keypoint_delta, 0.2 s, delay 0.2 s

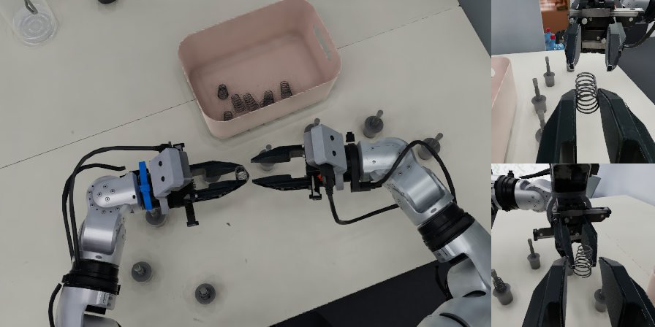R 19 781 246, -99 13 -5, -5 1 100, 25. L -12 798 244, 98 6 20, 20 -2 -98, 16. Camera 954, 0 95 31, 100 0 0

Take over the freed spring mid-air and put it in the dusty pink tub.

R480502501500505504501511494 L500500500497500514503500486
